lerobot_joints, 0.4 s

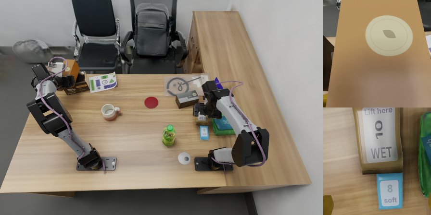R joints 12 75 59 -65 3 18, 234 -267 119, 14 -2 -99, -11 -99 0, 88. L joints 33 106 79 -19 24 24, 451 526 148, 76 1 -65, 0 -100 -1, 57. Camera -195 -10 945, 50 -2 -87, 0 -100 2
{"right_j1.pos": 11.8, "right_j2.pos": 75.5, "right_j3.pos": 58.7, "right_j4.pos": -65.4, "right_j5.pos": 2.7, "right_j6.pos": 18.2, "right_grip.pos": 93, "left_j1.pos": 33.3, "left_j2.pos": 106.3, "left_j3.pos": 79.3, "left_j4.pos": -18.9, "left_j5.pos": 24.0, "left_j6.pos": 24.1, "left_grip.pos": 60}

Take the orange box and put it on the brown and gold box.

{"right_j1.pos": 11.8, "right_j2.pos": 75.5, "right_j3.pos": 58.7, "right_j4.pos": -65.4, "right_j5.pos": 2.7, "right_j6.pos": 18.2, "right_grip.pos": 92, "left_j1.pos": 33.2, "left_j2.pos": 106.9, "left_j3.pos": 77.8, "left_j4.pos": -17.8, "left_j5.pos": 24.5, "left_j6.pos": 23.4, "left_grip.pos": 54}
